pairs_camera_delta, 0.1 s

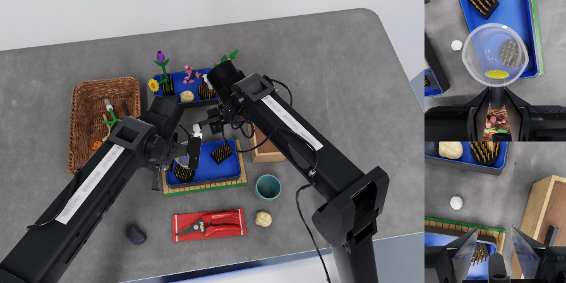R 45 -54 722, -8 12 99, 95 -29 11, 48. L -113 30 668, 1 14 99, -13 98 -14, 20. Camera 743, 0 -36 -93

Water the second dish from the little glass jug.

R: position x=-36 y=+3 z=+9 rotation rx=+2.2 ry=-3.2 rz=-5.4 grip=+1 | L: position x=-25 y=+26 z=-9 rotation rx=-0.9 ry=+1.7 rz=+3.1 grip=-20
